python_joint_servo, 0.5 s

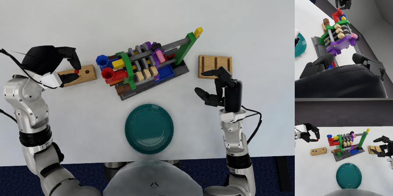R joints 7 -39 0 -23 4 1 -11, 302 -149 188, 46 86 -21, 69 -19 70, 42, tips -14 55 126, -15 106 123, -48 41 56. L joints -31 46 6 -5 24 16 -55, 331 201 211, 1 -45 -89, 95 -28 15, 10, tips 6 68 121, 8 85 127, 47 35 55. Camera 155 15 692, 20 -1 -98, -3 -100 1
right.servo_j([0.124, -0.684, -0.008, -0.401, 0.062, 0.013, -0.198])
right.gripper.move(0.042)
right.move_thumb(-0.014, 0.055, 0.126)
right.move_index(-0.015, 0.106, 0.123)
right.move_middle(-0.048, 0.041, 0.056)
left.servo_j([-0.533, 0.810, 0.098, -0.089, 0.415, 0.275, -0.959])
left.gripper.move(0.010)
left.move_thumb(0.006, 0.068, 0.121)
left.move_index(0.008, 0.085, 0.127)
left.move_middle(0.047, 0.035, 0.055)

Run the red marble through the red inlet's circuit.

right.servo_j([0.155, -0.690, -0.037, -0.373, 0.111, -0.024, -0.170])
right.gripper.move(0.050)
left.servo_j([-0.872, 0.809, 0.007, 0.032, 0.326, 0.420, -1.183])
left.gripper.move(0.000)
left.move_index(0.008, 0.086, 0.128)
